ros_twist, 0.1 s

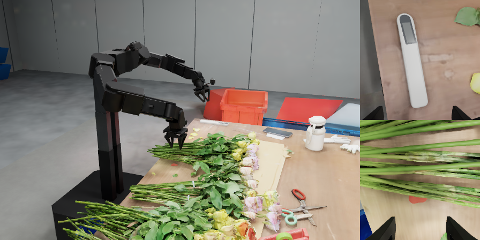R 445 -301 94, 2 6 -100, 99 -12 1, 45. L 418 323 147, 46 -24 -85, -18 -97 17, 59. Camera 973 -1739 788, -31 89 -34, 94 33 0

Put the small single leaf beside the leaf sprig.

right_twist: {linear: {x: 0.066, y: -0.261, z: -0.108}, angular: {x: -0.21, y: 0.02, z: 0.46}}
right_gripper: {position: 0.045}
left_twist: {linear: {x: 0.000, y: 0.000, z: 0.000}, angular: {x: 0.00, y: 0.00, z: 0.00}}
left_gripper: {position: 0.060}
